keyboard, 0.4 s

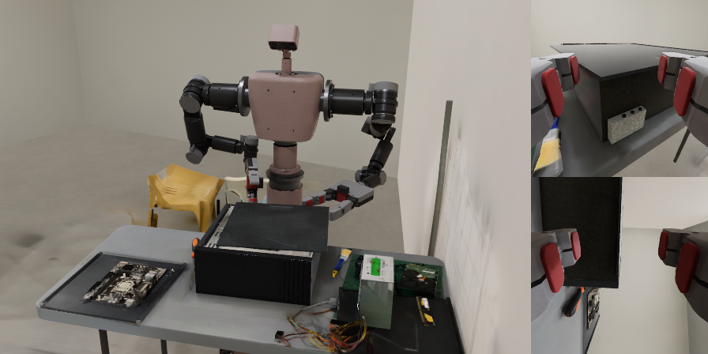R -43 756 1842, 7 3 -100, 1 -100 -3, 106. L 188 760 1736, -70 4 -72, -72 0 70, 106. Camera 912, 0 34 94, 100 0 0

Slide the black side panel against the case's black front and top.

R> x1 L> a8 s10
